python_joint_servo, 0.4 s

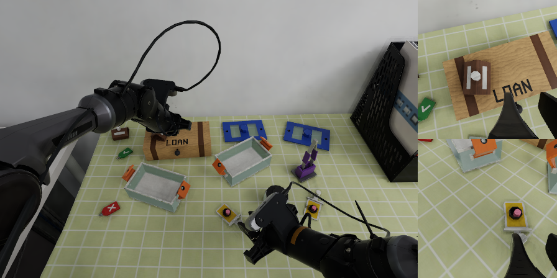R joints 55 96 -24 18 -30 -9, 231 -30 53, 56 54 -63, 69 -72 0, 30. L joints -19 108 -79 2 35 -6, 456 158 128, 51 -13 -85, -24 -97 0, 30. Camera 13 42 567, 67 2 -74, 0 -100 -3
right.servo_j([0.958, 1.672, -0.412, 0.316, -0.519, -0.157])
right.gripper.move(0.030)
left.servo_j([-0.324, 1.879, -1.386, 0.033, 0.609, -0.097])
left.gripper.move(0.030)

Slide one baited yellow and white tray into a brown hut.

right.servo_j([0.970, 1.686, -0.393, 0.320, -0.543, -0.157])
left.servo_j([-0.224, 1.932, -1.479, -0.062, 0.678, 0.062])
left.gripper.move(0.029)
